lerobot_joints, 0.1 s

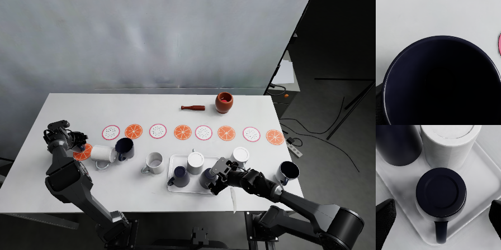R joints 49 66 -27 9 21 -13, 188 -108 111, 38 42 -82, 74 -68 0, 100. L joints 41 108 -79 -5 39 18, 382 558 102, 46 16 -87, 32 -95 -1, 83. Camera -94 26 952, 55 -2 -84, -4 -100 0
{"right_j1.pos": 49.3, "right_j2.pos": 66.2, "right_j3.pos": -26.8, "right_j4.pos": 9.2, "right_j5.pos": 21.2, "right_j6.pos": -13.3, "right_grip.pos": 100, "left_j1.pos": 40.6, "left_j2.pos": 108.2, "left_j3.pos": -79.0, "left_j4.pos": -5.4, "left_j5.pos": 38.6, "left_j6.pos": 17.8, "left_grip.pos": 84}

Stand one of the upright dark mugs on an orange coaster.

{"right_j1.pos": 49.9, "right_j2.pos": 74.8, "right_j3.pos": -24.5, "right_j4.pos": 18.8, "right_j5.pos": 10.1, "right_j6.pos": -22.7, "right_grip.pos": 100, "left_j1.pos": 40.4, "left_j2.pos": 110.0, "left_j3.pos": -76.8, "left_j4.pos": -4.9, "left_j5.pos": 36.3, "left_j6.pos": 17.5, "left_grip.pos": 42}
